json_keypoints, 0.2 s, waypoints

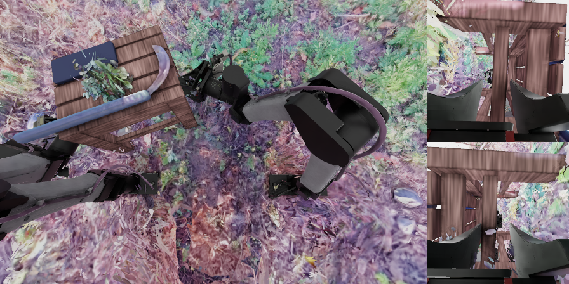R 331 120 115, 43 90 -5, 0 -6 -100, 51. L 218 389 115, 94 -34 -6, 8 6 99, 51. Camera 58 0 547, 18 1 -98, 1 -100 -1
{"right": {"points": [279.6, 11.6, 121.0, 331.0, 122.0, 150.3, 331.0, 117.8, 78.9]}, "left": {"points": [105.1, 430.8, 121.5, 220.5, 391.7, 150.0, 214.6, 387.2, 79.6]}}

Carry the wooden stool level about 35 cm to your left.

{"right": {"points": [282.7, 1.8, 130.4, 332.6, 112.6, 160.4, 333.1, 108.9, 89.8]}, "left": {"points": [104.6, 437.7, 128.0, 221.1, 401.2, 155.4, 215.3, 398.6, 84.6]}}
